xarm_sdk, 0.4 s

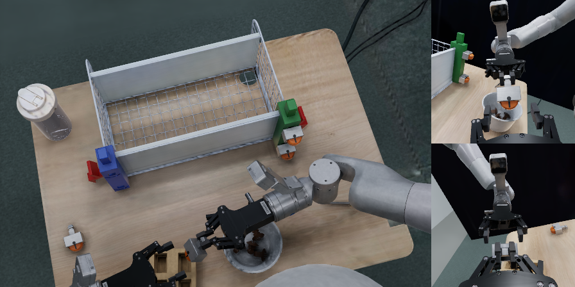R 253 60 208, -19 98 1, 93 19 -32, 12. L 230 132 188, 19 -98 -1, -93 -18 32, 59. Camera 110 77 1217, 30 -8 -95, -25 -97 0
right.set_servo_cartesian([252.5, 59.9, 208.3, -87.5, -71.3, 8.7])
right.set_gripper_position(143)
left.set_servo_cartesian([230.1, 131.6, 188.1, 92.0, -71.4, 8.9])
left.set_gripper_position(709)

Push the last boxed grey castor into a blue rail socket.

right.set_servo_cartesian([252.6, 59.9, 208.3, -87.3, -71.4, 8.6])
right.set_gripper_position(0)
left.set_servo_cartesian([232.5, 116.1, 186.6, 92.1, -71.3, 8.8])
left.set_gripper_position(725)
